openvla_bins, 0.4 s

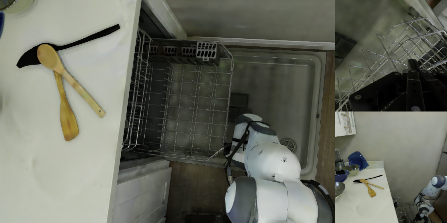R 250 141 1354, -32 -5 95, -79 56 -24, 0. Camera 856, -25 -9 -96

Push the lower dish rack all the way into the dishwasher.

57 120 148 128 120 128 0
